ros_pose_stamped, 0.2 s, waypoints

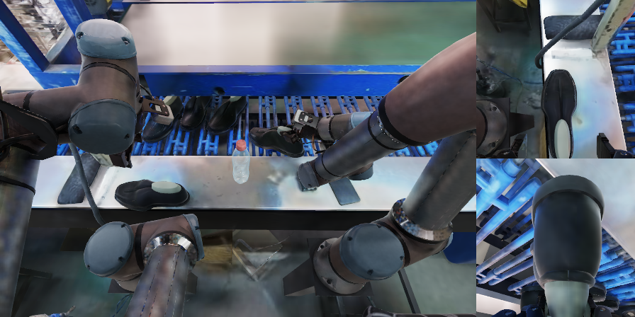R 458 -175 114, 51 56 -65, -73 68 1, 38. L 219 277 303, 2 26 -97, 100 -9 0, 74. Camera -117 -3 774, 56 1 -83, 1 -100 -1
right_pose: {position: {x: 0.4585, y: -0.1753, z: 0.1145}, orientation: {x: -0.363, y: 0.834, z: 0.168, w: 0.380}}
right_gripper: {position: 0.0381}
left_pose: {position: {x: 0.2194, y: 0.2771, z: 0.3034}, orientation: {x: -0.732, y: -0.668, z: -0.098, w: 0.089}}
left_gripper: {position: 0.0742}

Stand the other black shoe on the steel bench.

right_pose: {position: {x: 0.4415, y: -0.1750, z: 0.1199}, orientation: {x: -0.334, y: 0.862, z: 0.140, w: 0.354}}
right_gripper: {position: 0.0000}
left_pose: {position: {x: 0.2182, y: 0.2853, z: 0.3245}, orientation: {x: -0.732, y: -0.668, z: -0.101, w: 0.091}}
left_gripper: {position: 0.0740}
